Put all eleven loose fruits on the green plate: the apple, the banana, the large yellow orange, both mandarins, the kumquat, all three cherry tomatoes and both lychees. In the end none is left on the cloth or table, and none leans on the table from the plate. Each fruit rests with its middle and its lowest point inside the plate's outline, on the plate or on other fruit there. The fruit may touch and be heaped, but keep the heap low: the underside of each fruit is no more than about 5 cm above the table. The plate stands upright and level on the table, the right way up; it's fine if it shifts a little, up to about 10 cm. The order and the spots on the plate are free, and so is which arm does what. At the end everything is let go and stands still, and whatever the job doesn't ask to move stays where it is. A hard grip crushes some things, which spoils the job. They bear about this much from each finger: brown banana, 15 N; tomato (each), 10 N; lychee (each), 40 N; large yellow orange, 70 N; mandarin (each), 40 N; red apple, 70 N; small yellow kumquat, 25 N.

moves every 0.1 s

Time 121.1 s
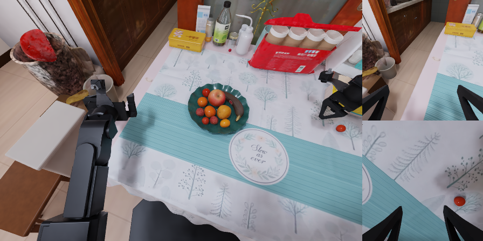C560 R629619322500600498590501544059e640530258 L448610338500534594600500500099e437610217

R570504497501514499500
R567501498501511499500
R555503498501508499500
R545505499501507499500
R521516501501503500500
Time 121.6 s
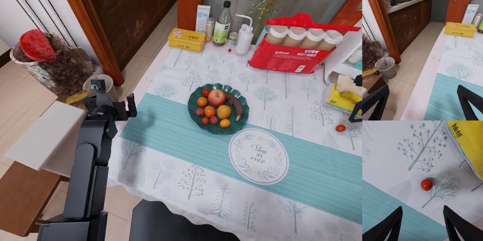C560 R655622320500600500594500533059e639531259 L448610338500534594600500500099e437610217

R509524502
R501521500
R502515500
R503505499
R504501498
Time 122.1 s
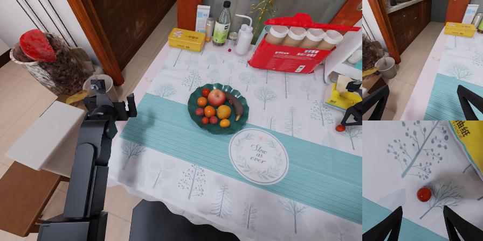C560 R655630321500600500594500533059e636536263 L448610338500534594600500500099e437610217

R502498499
R502498499
R502498499
R502498499
R502498500
R501499500
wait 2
R501506500
R501513499499501500500
R501524497
R498532499
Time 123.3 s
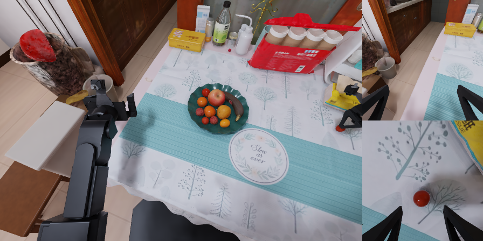C560 R656636321500600500595500532059e634539266 L448610338500534594600500500099e437610217

R500526498
R504517497
R505506498500501499476
R505502498500502499476
R500501499500501500487
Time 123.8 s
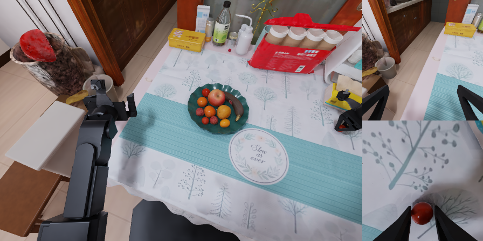C560 R656642321500600499595500532033e631544270 L448610338500534594600500500099e437610217

hold
hold
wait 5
R499499500500499500495
R499499500500499500495
R498499501500499500495
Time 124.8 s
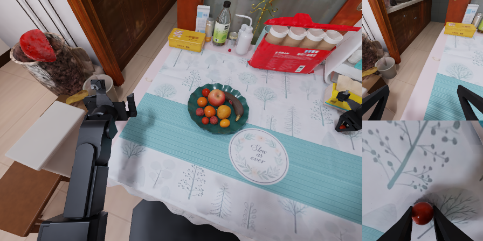C560 R657642320501600499595500531028e631544270 L448610338500534594600500500099e437610217

R497500502500499501495
R498499501500500500495
R503498500500501499495
hold
hold
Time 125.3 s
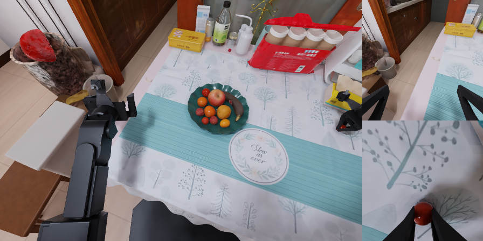C560 R657642320501600499595500531020e631544270 L448610338500534594600500500099e437610217

hold
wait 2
R502487505
R504474510501500501500
R491465518
R479464518
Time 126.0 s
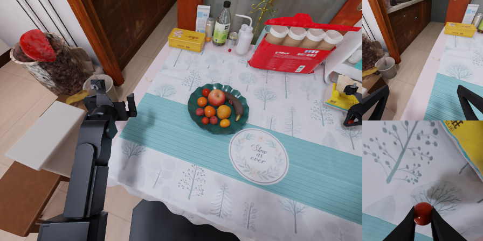C560 R659636322503600497596498528020e632541269 L448610338500534594600500500099e437610217

R447472522502496503500
R427478528502495503500
R414483532503494505500
R413485531503494505500
R417488530502496504500e490512513
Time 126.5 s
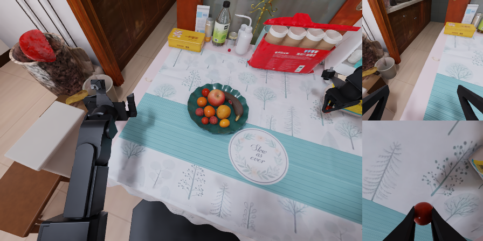C561 R633626331504600498597497525020e635538265 L448611335500534594600500500099e438611214

R415489530502496504500e485516518
R416493528502496503500
R419495523501496502500
R422494525501497502500
R423491527502497502500
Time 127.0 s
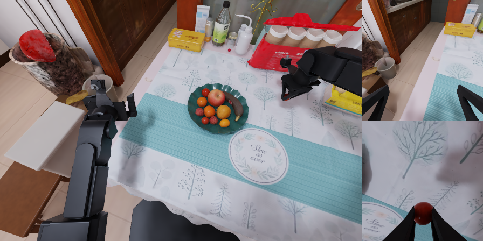C561 R601625342502600497597499524020e626545276 L448611335500534594600500500099e438611214

R423494528502497502500
R424498525501497501500
R427504526
R431509526501500500500
R442513525
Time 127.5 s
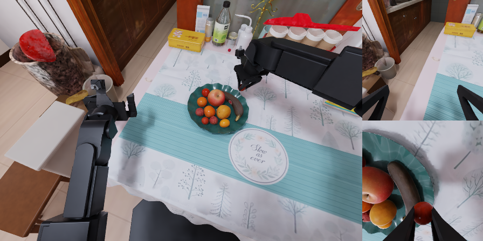C561 R559626355498600499596502527020e602552294 L448611335500534594600500500099e438611214

R447513525
R456513524
R464513522
R486519515500503498500
R501523509500503497500
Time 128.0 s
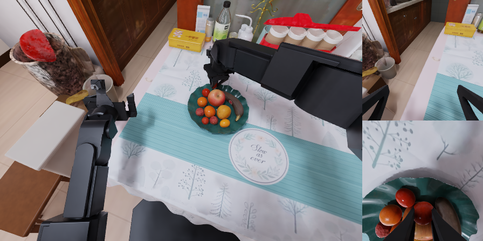C560 R536631365497600500596503528020e578554305 L448610338500534594600500500099e437610217

R509521504499503497500
R512520500499503497500
R510513499499502498500
R503507498
R502503500
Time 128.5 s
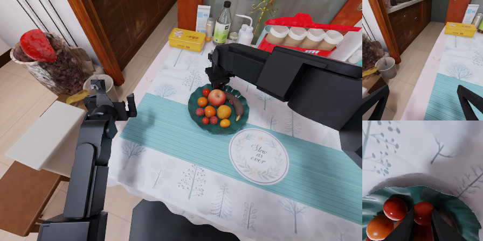C560 R538636366499600500597501526020e575555305 L448610338500534594600500500099e437610217

R503503500
R504503500
R503502500
hold
hold
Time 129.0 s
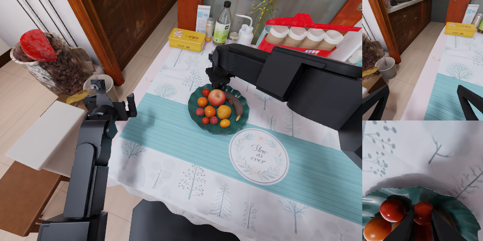C560 R539637367500600500597500525020e575555305 L448610338500534594600500500099e437610217

hold
hold
R501501500500501500511
R502501501499501499511
R503487505499501500507
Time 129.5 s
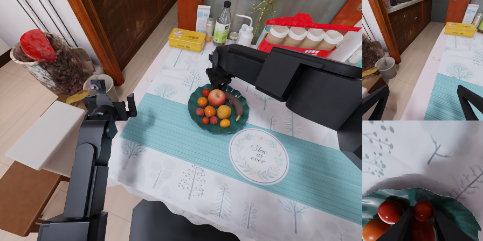C560 R539637366500600499597500525030e575555305 L448610338500534594600500500099e437610217

R506473510
R508458508
R510449504503500501500
R519452483503497502540
R523457465502495503540
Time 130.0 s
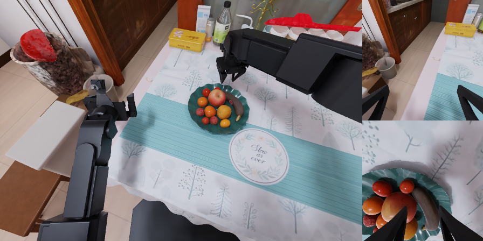C560 R550623364504600497598497520054e588549303 L448610338500534594600500500099e437610217

R530464451502495504535
R536470444502495504516e573479464
R538480438501495503507e568479459
R541485437501494501500
R536490443501495502500
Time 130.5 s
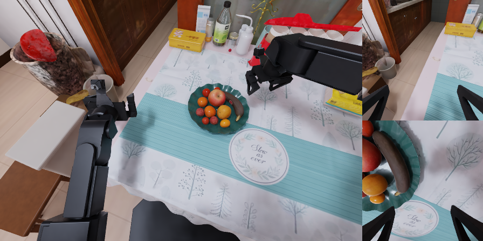C560 R574614341503600500598497521080e619541285 L448610338500534594600500500099e437610217

R533499445499495503500
R525498455499496503500
R522495465e525483471
R509492476501497502500e516484482
R504491481500497501500
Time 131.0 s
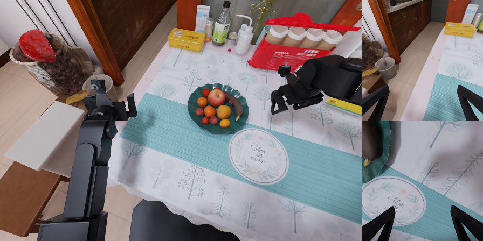C561 R589617322503600498598498522080e633538269 L448611335500534594600500500099e438611214

R496490491501497502500
R493492495501497502500
R491493496501497502500
R492493496500498502500
R492493496500498502500
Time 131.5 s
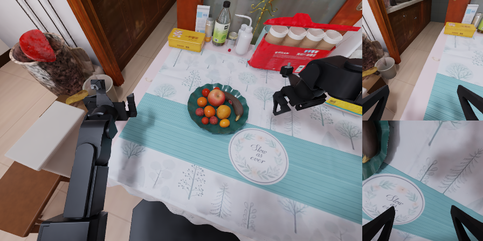C561 R590617321503600499597498522080e634537267 L448611335500534594600500500099e438611214

R492493496501498502500
R494493497
R497495498
R499497500
hold
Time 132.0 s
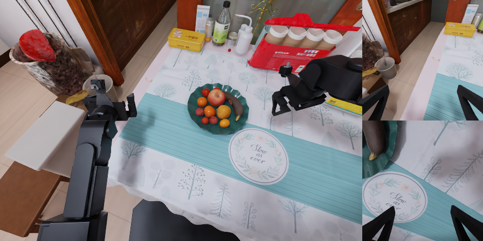C561 R588615320501600499597499524080e634537267 L448611335500534594600500500099e438611214

hold
hold
hold
hold
hold
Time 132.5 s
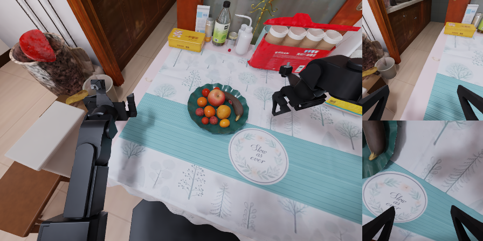C561 R588615320501600499597499524080e634537267 L448611335500534594600500500099e438611214

hold
hold
hold
hold
hold
